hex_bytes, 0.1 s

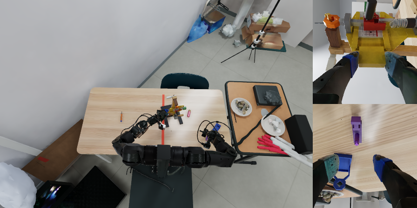R 398 1273 387, 14 94 31, -90 -1 43, 46. L 77 1104 508, 85 0 53, 2 100 -3, 34. Camera 1328, 0 89 46, 100 0 0

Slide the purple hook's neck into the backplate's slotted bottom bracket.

7FD7F985181F7F080BB35800800800800800800FF0
